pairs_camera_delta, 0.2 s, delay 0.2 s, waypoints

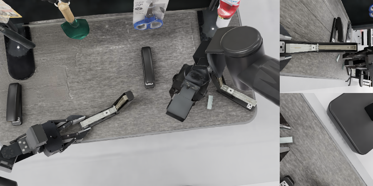R 117 12 909, -13 40 91, -87 -49 9, 35. L -162 91 922, 81 -32 50, 45 88 -16, 29. Camera 942, 0 -19 -98

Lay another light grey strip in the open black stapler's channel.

R: position x=-1 y=-7 z=+2 rotation rx=-0.5 ry=-0.9 rz=-5.2 grip=-1 | L: position x=-1 y=+0 z=+0 rotation rx=-0.1 ry=-0.1 rz=+0.0 grip=-29
